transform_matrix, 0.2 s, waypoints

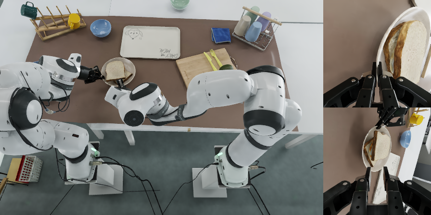R 257 176 197, 72 31 -62, 57 24 79, 24. L 396 321 61, 29 -58 -76, 33 -68 65, 5. Camera -289 -27 1125, 43 1 -90, 3 -100 1
right matrix: -0.395 0.565 0.724 0.257 0.919 0.243 0.311 0.176 0.000 0.788 -0.616 0.197; gripper: 0.024
left matrix: 0.895 0.335 0.294 0.396 0.445 -0.683 -0.579 0.321 0.007 0.649 -0.761 0.061; gripper: 0.005

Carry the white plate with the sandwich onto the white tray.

left matrix: 0.904 0.324 0.279 0.393 0.427 -0.684 -0.591 0.318 -0.001 0.654 -0.757 0.069; gripper: 0.000
